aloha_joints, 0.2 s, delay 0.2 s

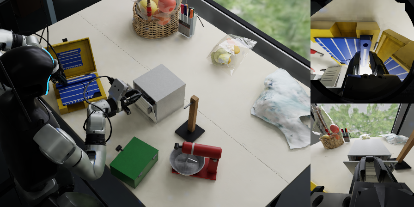R joints -31 -11 35 -20 35 34 -56, 361 -29 132, 99 0 -17, 0 -100 -1, 18. L joints -106 105 -121 -20 85 -39 3, 230 250 52, 34 -12 -93, 34 94 1, 20. Camera -203 -794 1200, 42 49 -76, 77 -64 0
[-1.845, 1.829, -2.112, -0.355, 1.475, -0.689, 0.046, 0.25, -0.537, -0.188, 0.614, -0.352, 0.608, 0.591, -0.986, 0.22]

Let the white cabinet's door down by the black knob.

[-1.844, 1.829, -2.115, -0.354, 1.480, -0.682, 0.053, 0.11, -0.282, -0.223, 0.766, -0.578, 0.571, 0.622, -1.117, 0.04]
